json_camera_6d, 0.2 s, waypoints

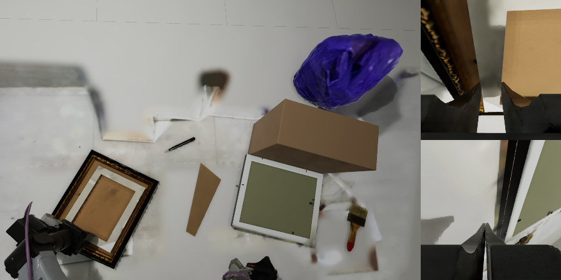R 204 441 783, 4 -33 94, 25 -91 -33, 0. L -437 350 758, -8 23 97, 45 -86 24, 24. Camera 893, 13 -19 -97
{"right": {"position": [0.204, 0.441, 0.783], "rotation": [-0.967, -0.252, -0.044, 0.252, -0.911, -0.327], "gripper": 0.000}, "left": {"position": [-0.437, 0.350, 0.758], "rotation": [-0.887, -0.460, 0.035, 0.455, -0.858, 0.240], "gripper": 0.024}}

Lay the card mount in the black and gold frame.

{"right": {"position": [0.200, 0.437, 0.777], "rotation": [-0.965, -0.254, -0.066, 0.261, -0.906, -0.334], "gripper": 0.000}, "left": {"position": [-0.445, 0.348, 0.753], "rotation": [-0.892, -0.452, 0.014, 0.443, -0.866, 0.230], "gripper": 0.012}}
